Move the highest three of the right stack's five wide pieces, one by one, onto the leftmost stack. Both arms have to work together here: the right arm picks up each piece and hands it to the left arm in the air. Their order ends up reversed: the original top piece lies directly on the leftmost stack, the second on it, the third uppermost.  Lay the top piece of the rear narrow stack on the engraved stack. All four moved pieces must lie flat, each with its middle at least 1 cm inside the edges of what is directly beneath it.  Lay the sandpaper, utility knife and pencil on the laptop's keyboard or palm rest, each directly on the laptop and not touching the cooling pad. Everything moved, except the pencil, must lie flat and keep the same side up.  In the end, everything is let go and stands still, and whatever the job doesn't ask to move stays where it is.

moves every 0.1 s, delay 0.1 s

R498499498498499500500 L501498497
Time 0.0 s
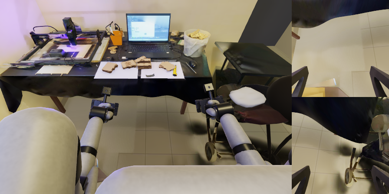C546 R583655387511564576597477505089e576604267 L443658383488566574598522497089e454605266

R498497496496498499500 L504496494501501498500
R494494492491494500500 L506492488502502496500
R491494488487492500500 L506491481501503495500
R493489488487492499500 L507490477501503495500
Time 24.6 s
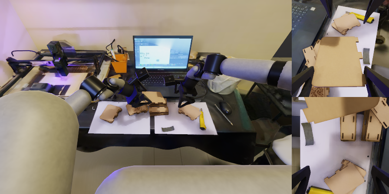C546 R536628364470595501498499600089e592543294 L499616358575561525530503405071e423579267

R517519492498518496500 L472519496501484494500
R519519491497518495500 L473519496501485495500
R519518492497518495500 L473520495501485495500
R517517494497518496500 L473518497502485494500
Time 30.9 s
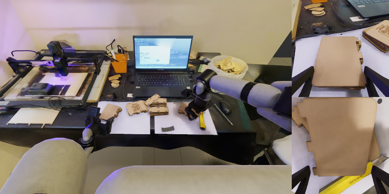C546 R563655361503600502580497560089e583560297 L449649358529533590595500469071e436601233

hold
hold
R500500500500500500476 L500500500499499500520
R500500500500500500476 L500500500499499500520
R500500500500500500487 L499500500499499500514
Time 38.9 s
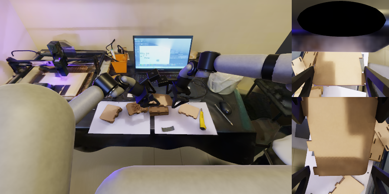C546 R526625360466594493482500598089e588539296 L510617358575565514519500402071e427579274

R522510503500502499500 L478491497500495498500
R529514504500508497500 L472501497501490496500
R529517502500512496500 L470514494500487495500
R526518500500514495500 L468522492499484495500
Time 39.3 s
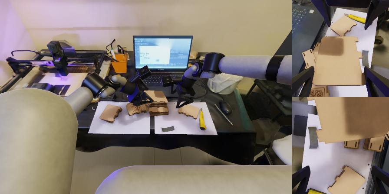C546 R535628363469595498490499599089e590539295 L499616359575561526531502405071e423579267

R524518498499515495500 L469521494500483495500
R513514496498509497500 L483513495500491496500
R513514495498509497500 L484514494500491496500
R518515497499513496500 L475513498502486495500
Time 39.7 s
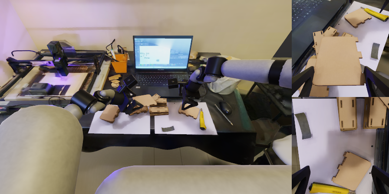C546 R542632363475597502506500600089e591540294 L490621358573556540548501412071e421583257

R513513496499509497500 L481513496500490497500
R514514496498509497500 L484516492500491496500
R519516498498513495500 L476512498503486495500
R514514497498509497500 L481513496501489497500
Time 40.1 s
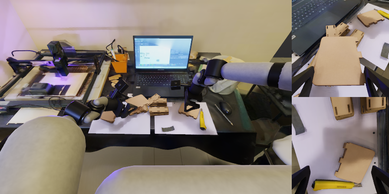C546 R548636363481598504519500598089e591542294 L481625359567551553561502421071e421586250

R510513497498509498500 L485516493500490496500
R514513500499512497500 L476513498503486495500
R511511499499509497500 L482511498502490497500
R512514496498509497500 L483516495501490496500
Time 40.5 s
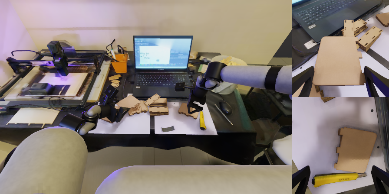C546 R556641363488599505535500594089e591544294 L471632357558547566575502434071e423591241

R515515498497513497500 L474514499504485496500
R511512498498509498500 L480513498501489497500e506506488
R510513497498508498500 L483516495500490497500e506506489
R511513498498510497500 L478510500504488497500
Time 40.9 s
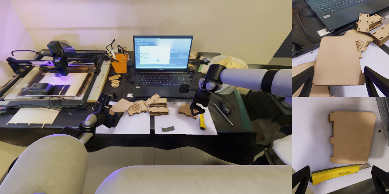C546 R561645363492600504547500588089e589547295 L463636358549542577584502446071e427594236

R511513498498510497500 L479512498502489497500
R508512496497508498500 L483515496501491498500
R506510497497507499500 L485507500502492498500
R505509498498506499500 L486506500502493499500
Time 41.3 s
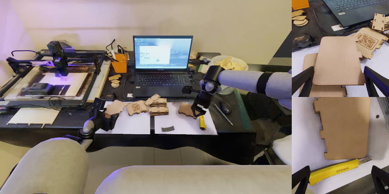C546 R566648363497600502556500583089e588550296 L457640357540538584590500457071e430597233

R504508498499505499500 L488506499502494499500
R502508497499504500500 L490506498501495499500
R501506497499503500500 L492505498500496500500
R502506498499503500500 L492503499501496500500
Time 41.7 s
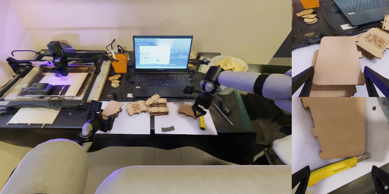C546 R568649363499600501561500579089e587551297 L453642357534535587593500464071e432598232

R502506498498504500500 L491504499501496500500
R503507497498504499500 L491506499501496500500
R501506497 L493504499501497500500
R499505497 L496502499
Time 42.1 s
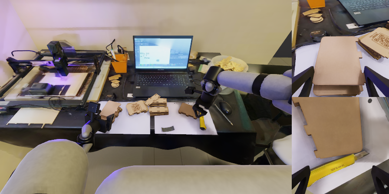C546 R570650363500600500565500576089e586552297 L450643358530534589595500468071e433599232

R499504498 L497501499
R499503498 L498501499
R499503498 L498501499
R498503498 L498500499
R499503499 L498501499
R499502499
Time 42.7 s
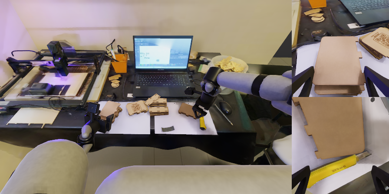C546 R569651362500600499565501576089e585552297 L450643357529534590595500469071e434600231

R500501500
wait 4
R496503502500496500500 L500503500
R494506505500492500500 L500506500
R493504504500493501500 L501505500
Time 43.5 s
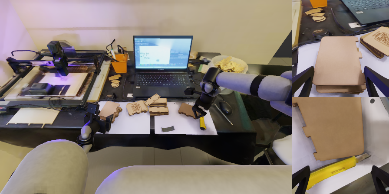C546 R569652363500600500563500578089e585553297 L449644357529534590595501469071e434600231

R494503503500494500500 L502503500499500499500
R496503504500493500500 L504503500
R494503504500492500500 L504505500
R495502503500494500500 L503504500
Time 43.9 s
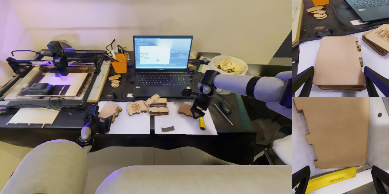C546 R567654365499600500555501584089e582554298 L448647357528535590596500470071e435600231

R496502502500495500500 L503502501
R497503503500495499500 L504502502
R499503502500496499500 L503502502
R498502500 L503501501
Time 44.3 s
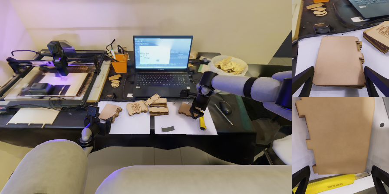C546 R566655366499600501551500586089e581554299 L448648357527535590596500471071e435600231

L503499502
L503499502
L504499502
L504499501
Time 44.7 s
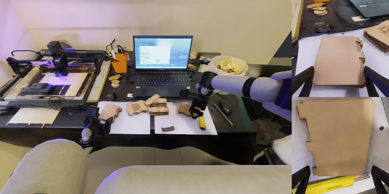C546 R565656366499600501550500586089e581554299 L448648357527535590596500471071e435601232

L503499501
L502499501
L502499501
hold
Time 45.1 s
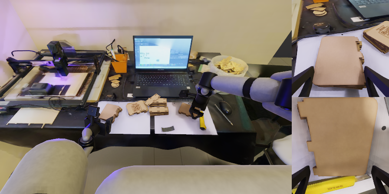C546 R565656366500600500550500587089e581554299 L448648357528534590596500471071e435601232

hold
hold
R500500500500500500476 L500500500500501500520
R500500500500500500476 L500500500500501500520
R500500500500500500487 L499500500500500500513
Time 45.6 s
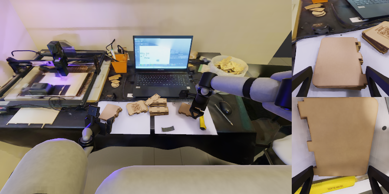C546 R565656366500600500550500587075e581554299 L449648357528534590595500470082e435601232

R500500500500500500495
R500500500500500500494
R500500500500500500494
R500500500500500500505
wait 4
R500496500 L500495497
R500493500 L500489495499501500500
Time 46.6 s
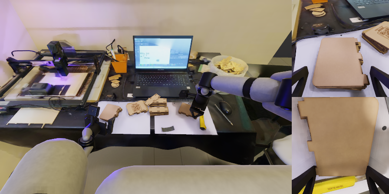C546 R565656366500600500549500587071e581554299 L449648357529534590595500469089e434600232

R495486500500498501500 L509481493498506501500
R493479501501497502500 L515476493497510501500
R487477500502494504500 L525477496495514502500
R483479499503491505500 L531481499494517503500
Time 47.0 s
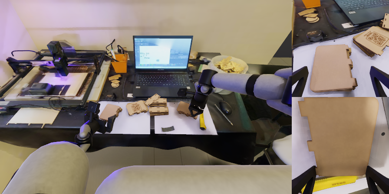C546 R561650365497600501543500590071e583551298 L454639355538538584591501459089e430596231

R489488499502494503500 L521487501497512502500
R488488499501494503500 L523484503498512501500
R482485498501491505500 L530484501495516502500
R485487500501493504500 L525486501497512502500
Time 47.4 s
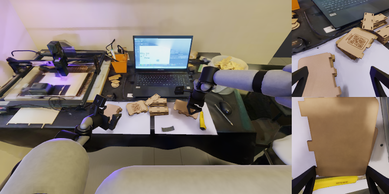C546 R554645364491600502531501595071e586547297 L464635354552545572581499442089e424592235

R486486501502493504500 L521480504499512503500
R482485498501491505500 L529484500496516503500
R486488498501493504500 L523487500497512503500
R485486501501493504500 L521481505499512503500
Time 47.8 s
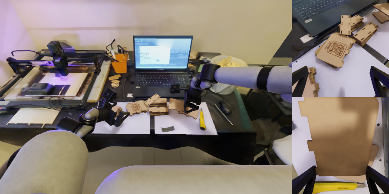C546 R548641364485599503522501598071e588544296 L472630355562548562571499430089e421588242

R483484499501491505500 L528483501497516504500
R486487499501493503500 L520486502498512504500
R486486500501493503500 L517483505499511505500
R483485498501490505500 L526484501497516505500
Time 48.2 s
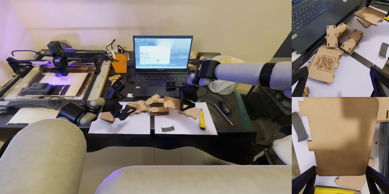C546 R541636363479598501511501599071e588542296 L482623356570552549558500418089e419584250

R486488499501492504500 L520487502498512504500
R487487501501493503500 L517483507500510504500
R482485499500491504500 L525484502498515505500
R486487501500493504500 L521487501499511503500
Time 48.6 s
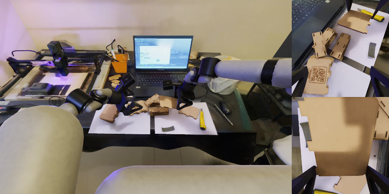C546 R534631361472596497497502600071e588540296 L493619355576558529537498407089e419579260

R484486501501493504500 L518481507501510504500
R481485500500491505500 L522486503499513505500
R484486502501493504500 L519486502499510503500
R488488504501496502500 L511487505501506502500
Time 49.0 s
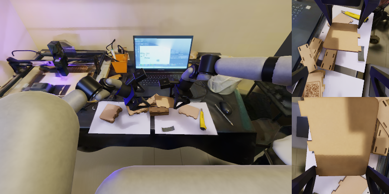C546 R529628360468595494487502599071e588539296 L500614356577561519524500403089e421576268

R491491502501497502500 L509494502499506503500
R491492502501497502500e501503500 L512502501499504502500
R496494504 L513505503
R498498502 L507506502
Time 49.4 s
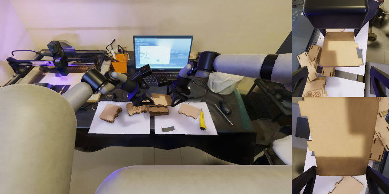C546 R526625361467594493482500598071e588539296 L504612357576563514517500402089e423575273

R500502499 L507506501
L506506502
L508506502
L505504502
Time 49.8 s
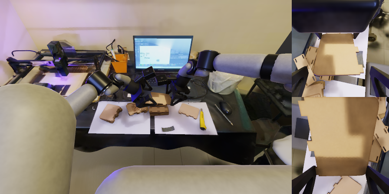C546 R526625361466594493482500598071e588540296 L507615357576563513517500401089e425577274

L504503502
L505503502
L507504502
L504502502
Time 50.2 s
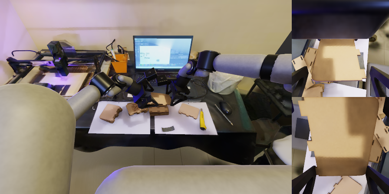C546 R525625361466594493482500598071e588540296 L509616358576563513517499401089e427578274

L502502502
L502502502
L502501501
hold
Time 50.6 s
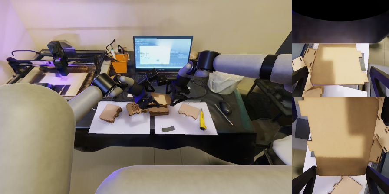C546 R525625361466594493482500598071e588540296 L510617358576563513517499401089e428579275

hold
hold
hold
hold
hold
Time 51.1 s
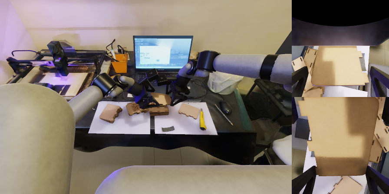C546 R525625361466594493482500598071e588540296 L510617358576564513517500402089e428579275

hold
L501499500500500500476
L501499500500500500476
L500500500500500500487
L500500500500500500495
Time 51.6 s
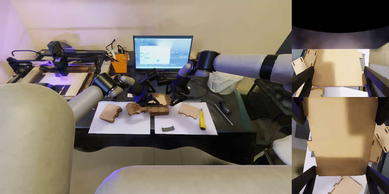C546 R525625361466594493482501598071e588540296 L510617358576564513517500402071e428579275

L500500500500500500495
L500500500500500500495
R500500500500500500520 L500500500500500500505
R500500500500500500520
R500500500500500500513
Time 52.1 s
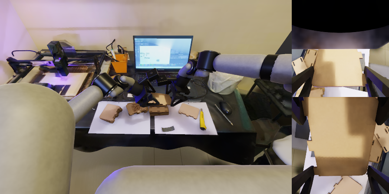C546 R526625361466594493482501598082e588540296 L510617358576564513517500402071e428579275

hold
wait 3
R503501501 L498498499
R505502501 L496496499
R514506502500498500500 L488493498500498499500
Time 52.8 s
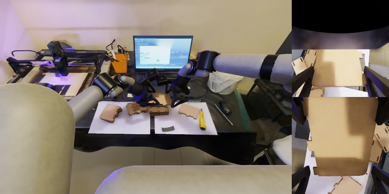C546 R526625361466594493482501598089e588540296 L510617358576564513517500401071e427579275

R524509503500496499500 L480493497500496499500
R529512501501492497500 L473501498500491498500
R526511499501487496500 L472511495499488496500
R522511496501483495500 L470518494499486495500
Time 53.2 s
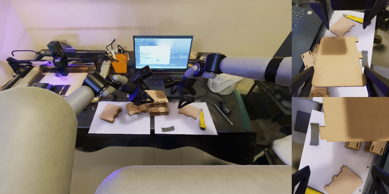C546 R534628362469595491473500596089e590540295 L502614359576562522526502403071e424578270

R521511495502482495500 L471520494500485495500
R520511494502482495500 L472519495501485495500
R521512494502482495500 L473518495501486494500
R523513494502482495500 L473518496502485494500
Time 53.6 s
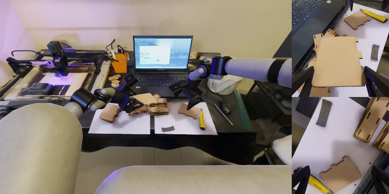C546 R544632361479597488447499585089e590541295 L488622359572556541549501413071e421583257

R522513493502482495500 L473518495502485495500
R521512494503482496500 L474518494502485495500
R520511495503482496500 L473517496503485495500
R520512495504482497500 L474517496503485495500
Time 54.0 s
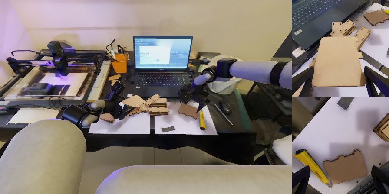C546 R553637358489599487426501568089e590542295 L476629358564550559568502426071e422588247

R519511496505482497500 L474517497503485495500
R518511496504482498500 L473517497503484495500
R520511496504482498500 L470518498503484495500
R518511496504483498500 L472517498504485495500
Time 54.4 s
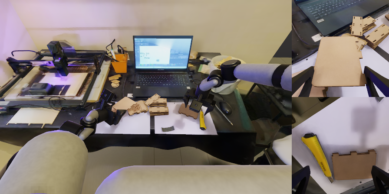C546 R562642357497600491411501546089e590543295 L465635358552543574582501442071e425593238

R514508496504485499500 L475515498504486496500
R511505498503489500500e505505497 L482510498503490497500
R511504498502492500500 L484508499502492498500
R508506497502492500500 L484506500502492499500
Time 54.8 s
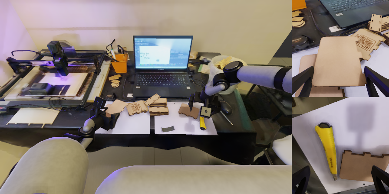C546 R567644357500600496405501532089e591545294 L458639357542538582589500454071e429596234

R505506496501492501500 L486506500502493499500
R504503497501494501500 L489506499502495499500
R504502499501495500500 L490504499502495499500
R504502498501496500500 L492503499502496500500
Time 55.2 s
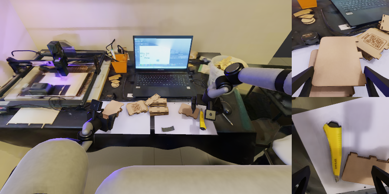C546 R570646356501600498403501522089e592546294 L453641358535535587593499463071e432598232

R501502498501496501500 L492503499501497500500
R503502498501496501500 L491504499501496500500
R504502497501496500500 L490504500502495500500
R502502498 L493503499501497500500
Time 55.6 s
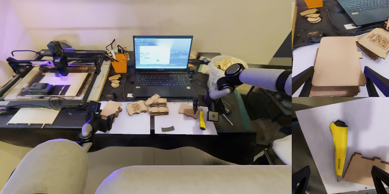C546 R572646356501600500402501518089e592546293 L451642358531534589595500467071e433599232

L496502499
R499501498 L498500499
R499500498 L498500500
L498500500
L498500499
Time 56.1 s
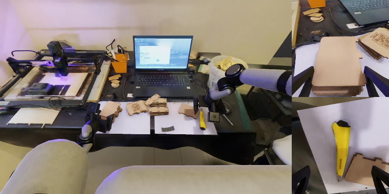C546 R572647356500600500402500517089e593546293 L450643358530534589595500468071e434599232

L498500500
hold
hold
hold
R499506499500500500460 L499502500
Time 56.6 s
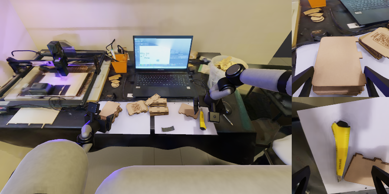C546 R572646356500600500401500517089e593546293 L450643358530534589595500468071e434599231

R499512497500500500460 L499505500
R498516495499501501463 L500506500
R497516496499502501483 L501504501
R496510498 L503503501
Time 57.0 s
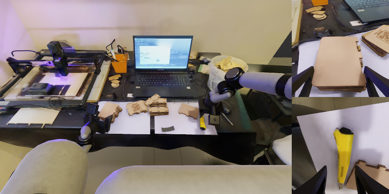C546 R572651353500600499401500517039e593548293 L448645357529534589595500470071e434600231

R495507500 L503502501
R496506501 L503501502
R495508499 L503501502
R496508499501501500500 L503501501
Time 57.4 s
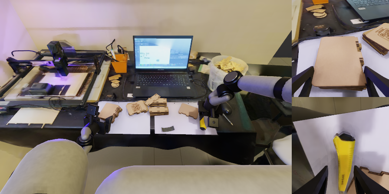C546 R572653352500600499402500517037e593549293 L448647357528534590595500470071e434600232

R496508499 L503501501
R498506499 L503501501
R498506499 L504501502
R498505500 L504500502
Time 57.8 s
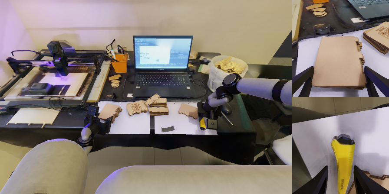C546 R572655352500600500402500519037e593551292 L448647357528534590595500470071e435600232

R496504501 L504499502
R497502501 L503499501
R498502501 L503499501
R497501501 L503499501
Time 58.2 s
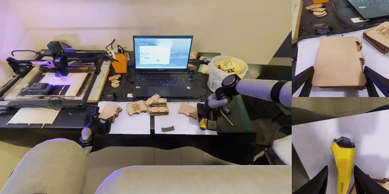C546 R572656352500600500402500518037e592551293 L448648357528534590595500470071e435600232

R497501500 L502499501
R497501501
hold
hold
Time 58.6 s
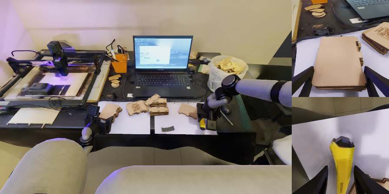C546 R571656352500600500402500518037e592551293 L449647357529534590595500469071e435600232

hold
hold
hold
R502500500500501500479 L501500500500500500520
R501500500500501500479 L501500500500500500520
